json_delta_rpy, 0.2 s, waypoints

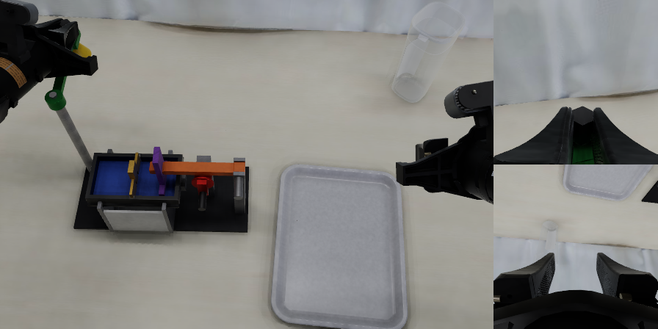R 302 -245 256, 66 13 -74, -19 98 0, 49. L 488 256 217, 93 -18 -33, -19 -98 0, 14. Camera -15 -45 743, 50 4 -86, 8 -100 0

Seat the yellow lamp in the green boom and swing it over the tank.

{"left": {"position": {"x": 0.2, "y": -1.8, "z": -1.8}, "rotation": {"roll": 0.0, "pitch": 0.5, "yaw": -0.4}, "grip": 0.00}}
